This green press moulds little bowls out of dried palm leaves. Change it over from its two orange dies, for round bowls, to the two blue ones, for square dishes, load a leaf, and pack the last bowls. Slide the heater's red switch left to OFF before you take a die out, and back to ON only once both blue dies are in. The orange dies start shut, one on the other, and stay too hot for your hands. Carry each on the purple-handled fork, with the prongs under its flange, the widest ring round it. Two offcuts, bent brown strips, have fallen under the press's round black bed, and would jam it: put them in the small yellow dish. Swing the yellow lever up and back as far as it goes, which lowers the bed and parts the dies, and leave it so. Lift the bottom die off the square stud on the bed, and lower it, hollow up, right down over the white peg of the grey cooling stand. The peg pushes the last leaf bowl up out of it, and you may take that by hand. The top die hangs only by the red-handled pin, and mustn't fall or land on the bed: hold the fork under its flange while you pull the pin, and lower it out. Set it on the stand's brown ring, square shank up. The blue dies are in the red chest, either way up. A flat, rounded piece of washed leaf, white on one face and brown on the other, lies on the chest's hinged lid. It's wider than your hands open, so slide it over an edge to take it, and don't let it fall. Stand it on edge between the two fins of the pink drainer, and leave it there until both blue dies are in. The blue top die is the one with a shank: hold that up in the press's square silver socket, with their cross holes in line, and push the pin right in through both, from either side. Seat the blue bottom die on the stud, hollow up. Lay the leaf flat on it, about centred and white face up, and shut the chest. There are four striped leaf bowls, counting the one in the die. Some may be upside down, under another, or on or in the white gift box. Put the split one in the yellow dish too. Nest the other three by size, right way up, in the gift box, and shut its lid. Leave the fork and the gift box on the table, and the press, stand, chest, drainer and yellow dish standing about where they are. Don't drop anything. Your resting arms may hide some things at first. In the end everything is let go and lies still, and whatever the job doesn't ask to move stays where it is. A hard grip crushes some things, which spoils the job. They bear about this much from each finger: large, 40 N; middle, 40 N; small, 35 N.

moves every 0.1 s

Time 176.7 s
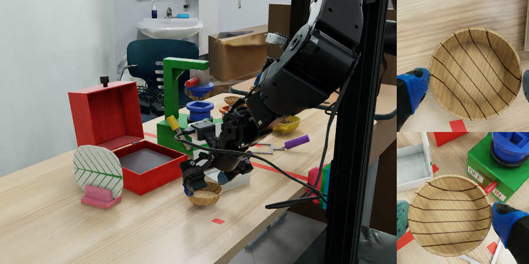C520 R531578524425561474469502595064e629542526 L497610456465582545580502560077e537532400

L515460510
L521471522
L518482530
L514489529
L509497531
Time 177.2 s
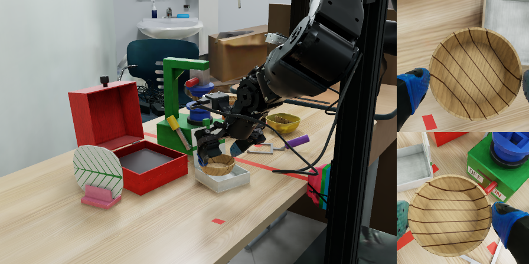C520 R531578524425561474469502595064e629542526 L505600467465583544580502560077e537531399

L506504531
L505505531
L501504516e505515512
L501504513e505512510
L500505512
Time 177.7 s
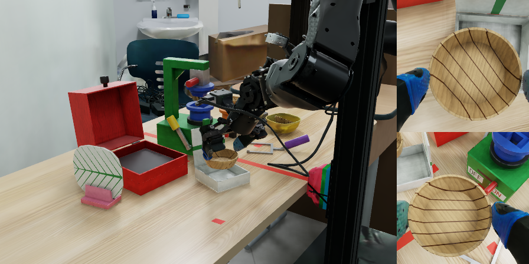C520 R531578524425561474469502595064e629542526 L507602479466582545580501560077e538540406

L501504514
L501503510
L501503508
L500503506
L500503506
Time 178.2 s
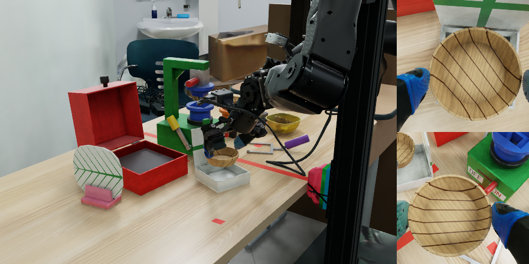C520 R531578524425561474469502595064e629542526 L508603483466582546580501560077e539543411

L500503506
L501503506
L500502504
hold
L499501499
